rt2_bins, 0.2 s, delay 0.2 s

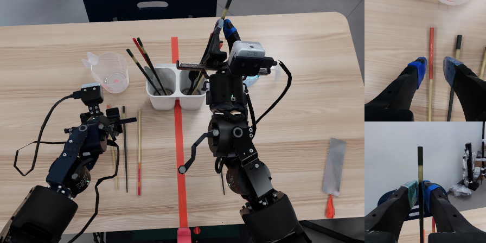R 441 -83 323, 99 -3 13, 0 -97 -22, 5. L 369 185 42, 50 5 -86, 13 -99 2, 21. Camera 140 7 754, 28 -2 -96, -5 -100 1

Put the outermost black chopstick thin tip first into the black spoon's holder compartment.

0 130 129 126 128 122 127 255 126 130 124 129 136 128 193
